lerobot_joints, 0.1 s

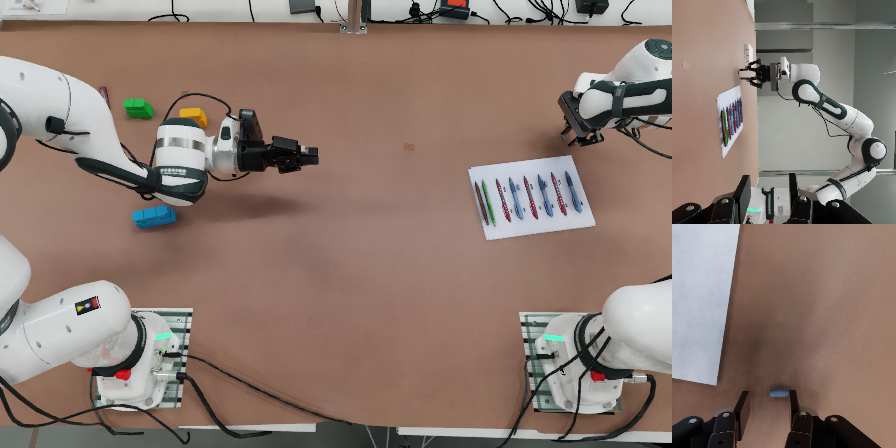R joints -19 30 9 -120 -10 150 -111, 571 -624 20, 0 -1 -100, 95 31 0, 38. L joints 26 34 -46 -135 -97 117 74, 412 107 195, -1 -100 0, 0 0 100, 36. Camera -38 56 1038, 32 0 -95, 0 -100 0
{"right_j1.pos": -19.3, "right_j2.pos": 29.5, "right_j3.pos": 9.4, "right_j4.pos": -120.4, "right_j5.pos": -10.2, "right_j6.pos": 150.2, "right_j7.pos": -110.9, "right_grip.pos": 42, "left_j1.pos": 26.0, "left_j2.pos": 33.7, "left_j3.pos": -45.9, "left_j4.pos": -135.1, "left_j5.pos": -96.6, "left_j6.pos": 116.6, "left_j7.pos": 74.4, "left_grip.pos": 40}

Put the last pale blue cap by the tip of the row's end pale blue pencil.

{"right_j1.pos": -19.8, "right_j2.pos": 30.3, "right_j3.pos": 9.9, "right_j4.pos": -119.1, "right_j5.pos": -9.9, "right_j6.pos": 149.7, "right_j7.pos": -112.3, "right_grip.pos": 42, "left_j1.pos": 26.0, "left_j2.pos": 33.7, "left_j3.pos": -45.9, "left_j4.pos": -135.1, "left_j5.pos": -96.6, "left_j6.pos": 116.6, "left_j7.pos": 74.4, "left_grip.pos": 40}
